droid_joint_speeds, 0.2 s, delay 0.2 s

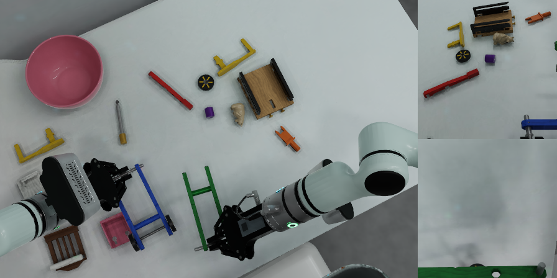R joints 15 95 -139 -104 63 44 146, 189 13 102, 5 70 -72, -97 20 13, 6. L joints -41 -84 150 58 44 38 -70, 369 101 82, 15 -64 -75, -98 1 -21, 8. Camera 171 35 949, 21 -11 -97, -47 -88 0

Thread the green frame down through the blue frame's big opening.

[0.39, 0.36, 0.01, 0.21, 0.08, 0.24, 0.21, 1.00, 0.00, 0.00, 0.00, 0.00, 0.00, 0.00, 0.00, 1.00]
